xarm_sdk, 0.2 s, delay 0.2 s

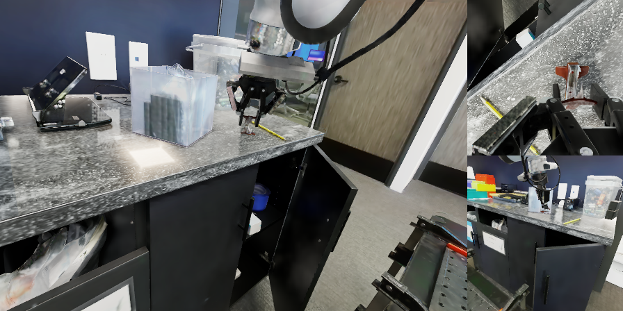R 729 110 65, 21 -15 -97, 56 83 -1, 38. Camera 337 503 218, 67 -62 -42, -62 -77 14
arm.set_servo_cartesian([729.2, 109.9, 65.1, -179.6, 14.9, 146.3])
arm.set_gripper_position(361)

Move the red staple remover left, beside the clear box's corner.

arm.set_servo_cartesian([728.4, 111.2, 66.5, -179.7, 14.6, 146.6])
arm.set_gripper_position(4)
